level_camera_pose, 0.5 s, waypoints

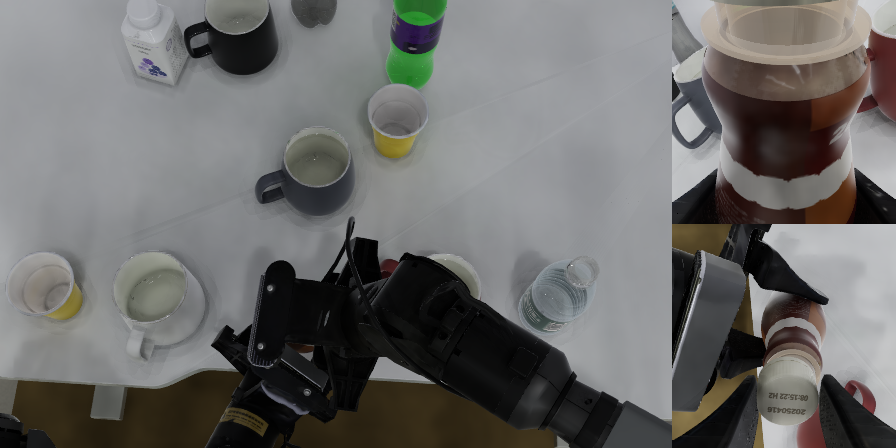R -5 707 169, -27 95 19, 13 -15 98, 31. L -35 813 196, 36 38 85, 79 37 -49, 57. Camera 891, 0 93 36, 100 0 0
R499677292473595519513485598031 L491703299536538585579537451057

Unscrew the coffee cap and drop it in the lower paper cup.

R500674292474595519500480598000 L491703299535538585579536451016
